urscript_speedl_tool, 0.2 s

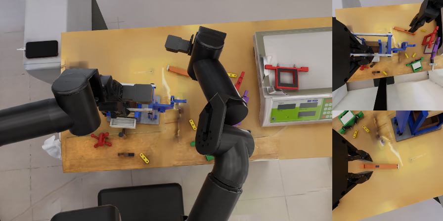R 119 1056 378, 1 100 0, 30 0 95, 36. L -134 920 203, 16 99 -1, -7 0 -100, 8. Camera 1113, 0 98 21, 100 0 0

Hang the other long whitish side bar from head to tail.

speedl(in_tool([0.000, 0.000, 0.000, 0.00, 0.00, 0.00]), a=5) # right
rq_move(168) # right
speedl(in_tool([0.002, 0.001, 0.009, 0.00, -0.16, -0.02]), a=5) # left
rq_move(255) # left
